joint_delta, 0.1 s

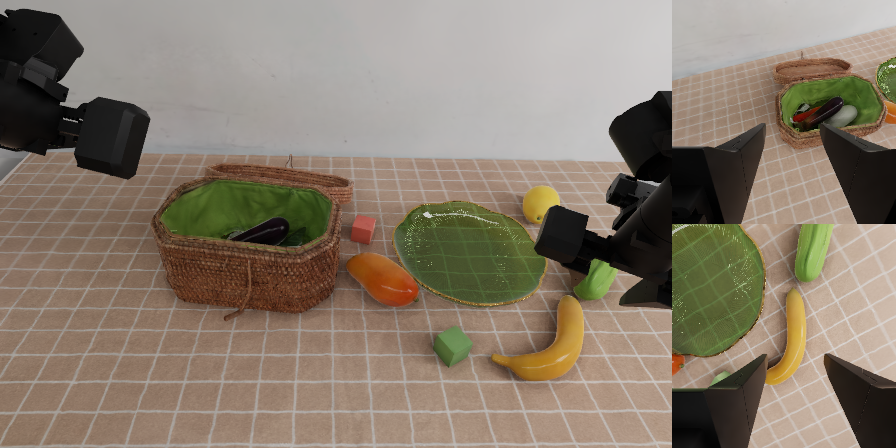R joints 2 88 71 -59 6 32, 321 -302 133, 26 -8 -96, -49 -87 -6, 51. L joints -1 81 85 -49 9 13, 387 268 283, 70 -17 -70, -29 -96 -5, 50. Camera -4 34 511, 76 -3 -65, -2 -100 3

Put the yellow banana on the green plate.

R489576494495483561506 L517432468508439408501
